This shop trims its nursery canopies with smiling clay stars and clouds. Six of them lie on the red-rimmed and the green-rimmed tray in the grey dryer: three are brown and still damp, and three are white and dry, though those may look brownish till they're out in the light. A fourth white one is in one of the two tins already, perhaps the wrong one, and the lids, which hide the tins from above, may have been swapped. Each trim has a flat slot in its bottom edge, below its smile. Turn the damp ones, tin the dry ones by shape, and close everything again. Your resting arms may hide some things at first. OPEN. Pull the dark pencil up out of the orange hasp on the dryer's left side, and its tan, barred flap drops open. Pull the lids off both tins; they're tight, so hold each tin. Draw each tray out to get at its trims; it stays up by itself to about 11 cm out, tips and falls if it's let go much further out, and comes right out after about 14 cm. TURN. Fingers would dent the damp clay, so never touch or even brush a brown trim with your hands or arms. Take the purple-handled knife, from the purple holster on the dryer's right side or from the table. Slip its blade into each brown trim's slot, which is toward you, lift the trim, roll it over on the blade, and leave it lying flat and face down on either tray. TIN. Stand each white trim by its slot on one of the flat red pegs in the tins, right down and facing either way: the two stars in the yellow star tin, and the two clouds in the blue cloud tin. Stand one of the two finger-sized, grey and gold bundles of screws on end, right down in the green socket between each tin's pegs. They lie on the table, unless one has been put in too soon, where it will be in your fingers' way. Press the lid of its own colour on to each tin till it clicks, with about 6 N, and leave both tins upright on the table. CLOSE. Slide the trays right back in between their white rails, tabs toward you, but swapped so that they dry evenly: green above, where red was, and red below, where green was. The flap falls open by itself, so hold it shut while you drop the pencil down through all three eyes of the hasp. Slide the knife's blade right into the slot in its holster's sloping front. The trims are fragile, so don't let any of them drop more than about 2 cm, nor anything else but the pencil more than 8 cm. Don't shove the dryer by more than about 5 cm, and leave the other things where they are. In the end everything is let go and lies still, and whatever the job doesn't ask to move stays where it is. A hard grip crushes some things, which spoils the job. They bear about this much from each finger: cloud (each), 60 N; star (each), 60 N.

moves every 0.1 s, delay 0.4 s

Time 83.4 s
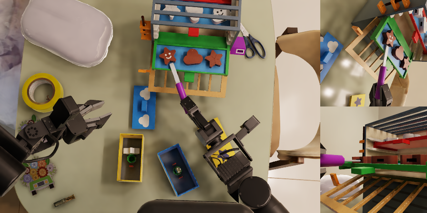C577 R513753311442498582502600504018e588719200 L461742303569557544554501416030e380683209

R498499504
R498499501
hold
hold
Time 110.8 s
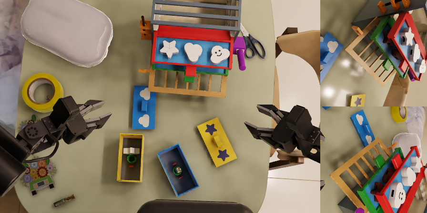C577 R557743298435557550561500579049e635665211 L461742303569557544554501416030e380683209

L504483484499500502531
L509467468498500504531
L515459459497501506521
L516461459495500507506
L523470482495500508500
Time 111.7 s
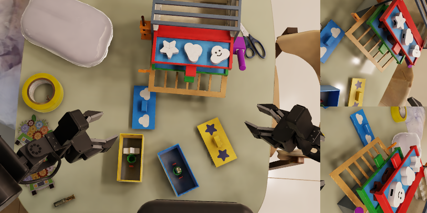C577 R557743299435557550561499579049e635665212 L467727288563565541555499417060e377673206

L545486538496502515500e566557605
L544483531498506512500e556533595
L548482532499509513500e558512597
L545483536499507513500e556493589
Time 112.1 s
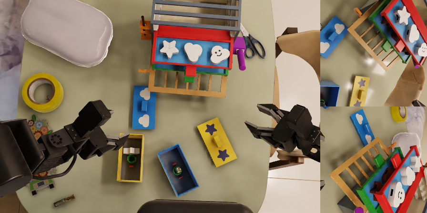C577 R557743299435557550561499579049e635665212 L472726291555574538559498419060e379674224

L540487537498504512500
L524491526499501507500
L516496524499500505500
L515501529498500505500e522476529
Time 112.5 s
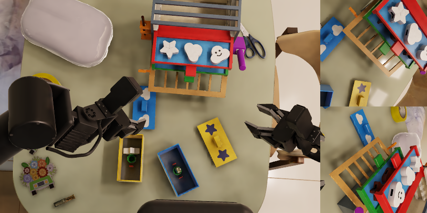C577 R557743299435557550561499579049e635665212 L483726299544584532558500419060e394686248

L520501533497500505500e528471532
L511498525499499505500
L510499525500500503500
L509503530499500503500
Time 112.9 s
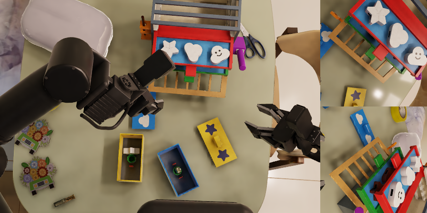C577 R557743299435557550561499579049e635665212 L493724310536589528557503418060e408681267

L512503535498500503500e524478518
L509500523e513475514
L505499525501500503500
L505502527
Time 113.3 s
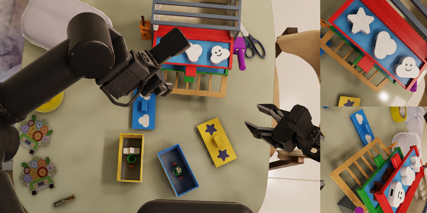C577 R557743299435557550561499579049e635665212 L497725321530592526557504418060e417674276

L507502524499499502500
L506501520e514478509
L506501516e511477507
L500503513
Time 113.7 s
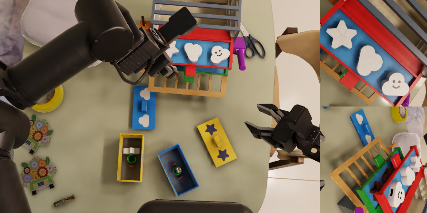C577 R557743299435557550561499579049e635665212 L500727332527593524557504418060e424667281

L500505509
L501507505500500501500
L502506504
L503506504e505492502
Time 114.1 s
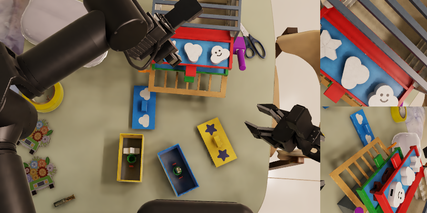C577 R557743299435557550561499579049e635665212 L503728339526594523557504418060e430661284

L502506504e504491502
L499505504
L500502502
hold
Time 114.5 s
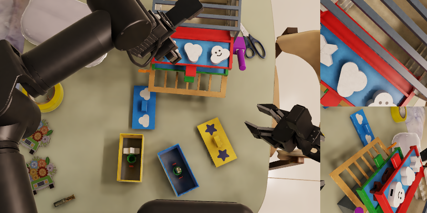C577 R557743299435557550561499579049e635665212 L503731341526594523558504418060e431660284

hold
hold
L502502502
L502505504500501501500
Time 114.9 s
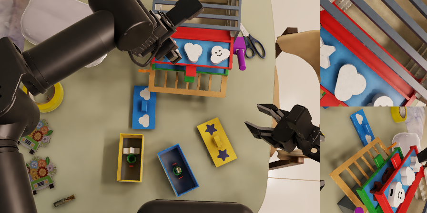C577 R557743299435557550561499579049e635665212 L503732342525594523558505418060e432659285

L502507503
L501507501
L500507500
L500509500
L500509500
L500506499
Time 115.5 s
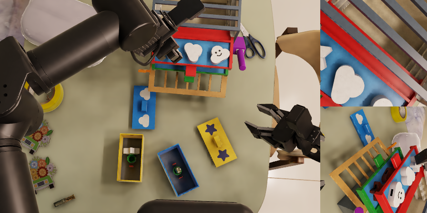C577 R557743299435557550561499579049e635665212 L504734343525594523557505418060e434659285

L500503499
hold
hold
hold
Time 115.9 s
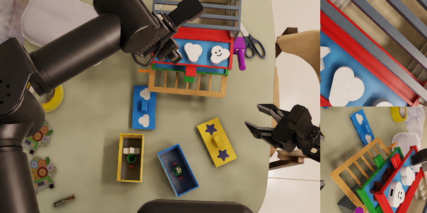C577 R557743299435557550561499579049e635665212 L504737344525594523557506418060e434660285

L500501499500500500460
L500501499500500500460
L500500500500500500460
L500500500500500500460
L500500500500500500460
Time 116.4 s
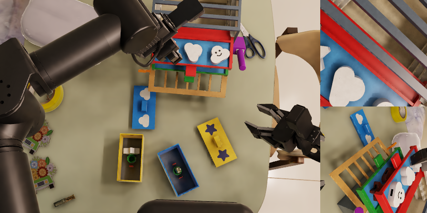C577 R557743299435557550561499579049e635665212 L504737343525594523557505418055e434660285

L500500500500500500460
hold
hold
hold
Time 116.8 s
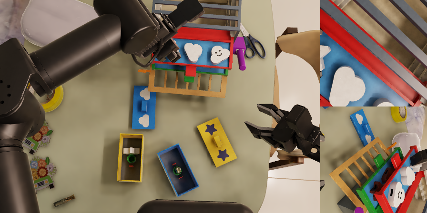C577 R557743299435557550561499579049e635665212 L504737343525594523557506418047e434660285

hold
R487495501493496501483 L500491498
R474489502485492502483 L500482496501500500490
R465480508485490504488 L500482486507500498490
R466479510486490504500 L499488476511499496490
R471483509487492503500 L498498464512500495490
R474484510488493502500 L498501461513500496490
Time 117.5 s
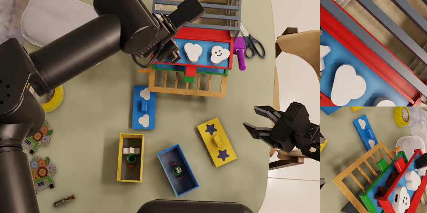C577 R554744297433561542558507581040e634667214 L504736342524594523557505418047e432661284

R479487508490494502500 L499502464510501496490
R478487508491494502500 L499502465510501496490
R478489506489493502500 L498500465513500496490
R478489505490494502500 L499502465510500496490
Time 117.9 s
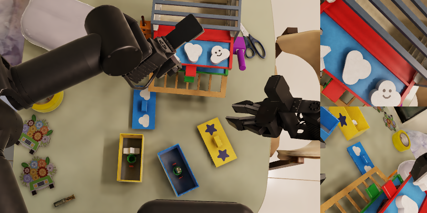C577 R541738299426565518546528584033e630674225 L504731334528588539558517421047e421665280

R479490506489495502500 L499503464510500496490
R477490505488493502500 L498501464512500496490
R478490505490494502500 L499504463510501497490
R480490505490494502500e475505526 L499504465510501497490e489522478
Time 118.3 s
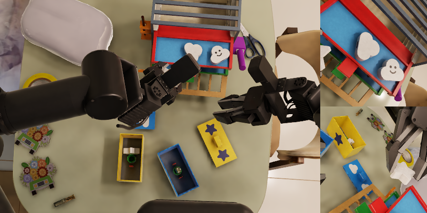C577 R532733300424565501537542583033e623678237 L504730320533578554559527424047e410672272

R481492503489495502500e475504525 L499502468510500497490e491522478
R481492505491496502500 L499504468507500497490
R487494504493496501500 L500503476505500498490
R489496503494496500500 L500503486
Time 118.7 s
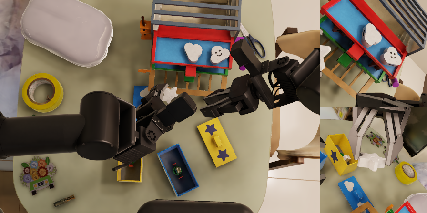C577 R523729301423561484528556578033e614680249 L503730308536565567561537430047e404679265

R489496502494497500500 L500501495
R490496502495498500500
R493498502496498500500
R494498501496498501500
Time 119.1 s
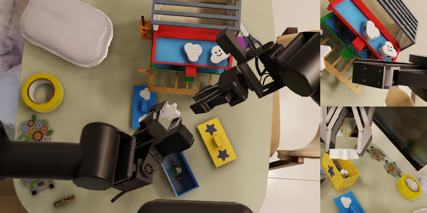C577 R517726302423557471522566572033e606680257 L503730298538556573563542435047e401685259

R494499501496498500500
R494499502496498500500
R494498502496498500500
R497500501
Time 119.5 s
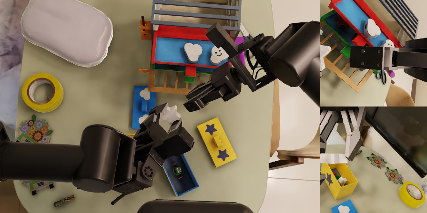C577 R513724303423554465518571568033e601679262 L503730298539556573563542434047e401685259

hold
hold
hold
hold
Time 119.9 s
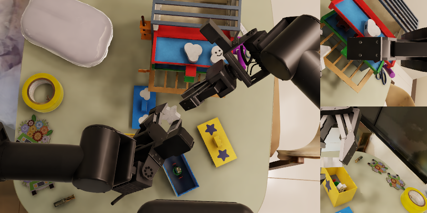C577 R510723303424552460516574565033e597677265 L503730298538556573563542435047e401685258

hold
hold
hold
R494504497501501499500
R489508495502501498500
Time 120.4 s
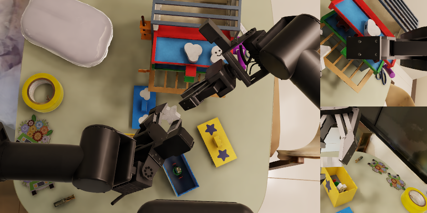C577 R510723303424552460516574565033e596678265 L503730298538556573563542435047e401685258

R487507492502500499500
R490504494
R492503495
R492503496
R493503495
R493502496e500497501
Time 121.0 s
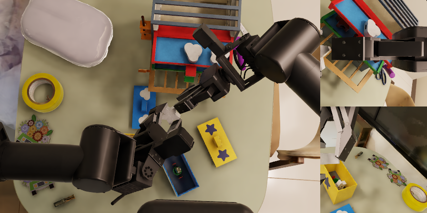C577 R507727302425555462519572566033e595679264 L503730298538556573563542435047e401685258

R493502496e500497502
R496504499
R498502500501500499467
R499501499501500500467
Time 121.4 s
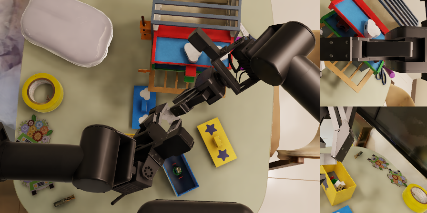C577 R504728300425554462519572566033e594681264 L503730298538556573563542435047e401685258

R499499499500500500479
R500500499500500500485
R499500499500500500485
R499500500500500500485
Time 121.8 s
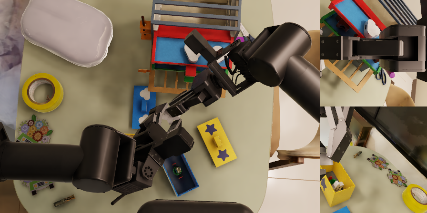C577 R503729300425555462519572567019e594680265 L503730298538556573563542435047e401685258

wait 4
L500500500500500500517
L500500500500500500517
L500500500500500500515
hold
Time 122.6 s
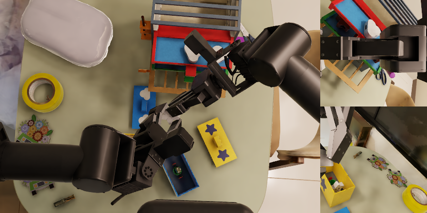C577 R503729299425555462519572567016e594680265 L503730298538556573563542435047e401685258

hold
hold
hold
L494492489
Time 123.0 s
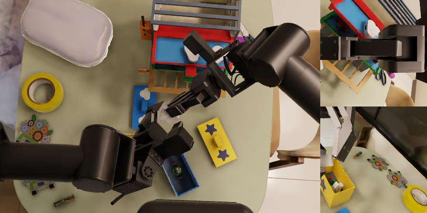C577 R503729299426555462519572567016e594680265 L503730298538556573563542435062e401685258

L488484478
L488485479
R492508491506497497490 L487493488499501499500
R483516482512494493490 L485499494498502498500
R479516476513492493490 L475508502495503496500
R481515477511493494490 L469515507493504494500
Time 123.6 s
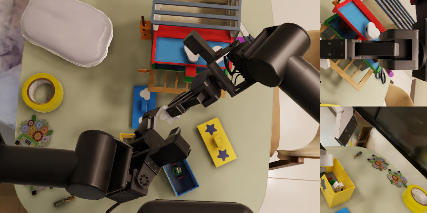C577 R503729299426555462519572567016e594681265 L501726293539556573563542435063e398683256

R485513482509495494490 L464517510494502496500
R484513481508494494490e492500504 L463519510493502496500
R483512481509494495490e491499505 L464519510492503495500
R485512483510494494490 L462520511493502496500
